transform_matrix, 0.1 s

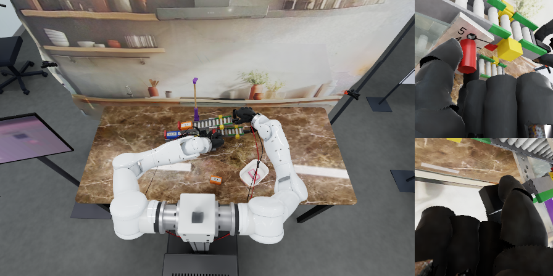R 596 -170 231, -6 80 -60, -100 -8 -1, 9, tips 17 -133 202, 20 -152 184, -24 -127 100, -12 -128 91, 9 -120 81. L 532 -55 184, 89 17 -42, 6 -96 -26, 15, tips -17 130 201, -10 147 189, -28 125 101, -16 123 93, 2 118 87. Camera -164 -33 1264, 53 1 -85, 3 -100 0
right matrix: 0.051 -0.997 -0.058 0.596 -0.597 -0.077 0.799 -0.170 -0.801 -0.006 -0.599 0.231; gripper: 0.009; thumb: 0.017 -0.133 0.202; index: 0.020 -0.152 0.184; middle: -0.024 -0.127 0.100; ring: -0.012 -0.128 0.091; little: 0.009 -0.120 0.081
left matrix: 0.448 0.057 0.892 0.532 -0.208 -0.964 0.166 -0.055 0.869 -0.260 -0.420 0.184; gripper: 0.015; thumb: -0.017 0.130 0.201; index: -0.010 0.147 0.189; middle: -0.028 0.125 0.101; ring: -0.016 0.123 0.093; little: 0.002 0.118 0.087

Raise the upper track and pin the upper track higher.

right matrix: 0.050 -0.997 -0.058 0.596 -0.598 -0.077 0.798 -0.170 -0.800 -0.005 -0.600 0.231; gripper: 0.034; thumb: 0.006 -0.121 0.208; index: 0.015 -0.163 0.192
left matrix: 0.439 0.060 0.897 0.534 -0.207 -0.964 0.166 -0.053 0.874 -0.259 -0.411 0.186; gripper: 0.036; thumb: -0.026 0.123 0.204; index: -0.015 0.158 0.195; little: 0.002 0.118 0.086
